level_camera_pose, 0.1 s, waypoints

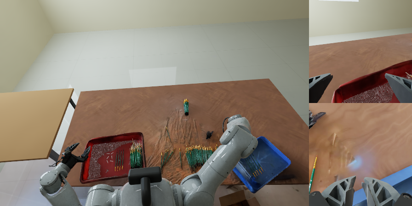R 527 1034 537, 25 95 18, 95 -27 16, 15. L -487 934 441, 28 28 92, 96 1 -30, 79. Camera 1152, -2 76 65, 100 3 0
R632758384525595518595473516015 L378734360528528592596501470079

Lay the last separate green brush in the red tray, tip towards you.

R597762409519594528595475518017
